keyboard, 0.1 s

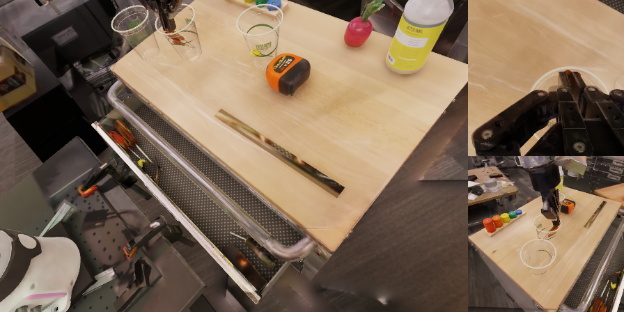R -209 332 517, -8 97 -25, -95 0 32, 8. Camera 451, -18 86 47, 98 20 0

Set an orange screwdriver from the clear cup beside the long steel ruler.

> x8
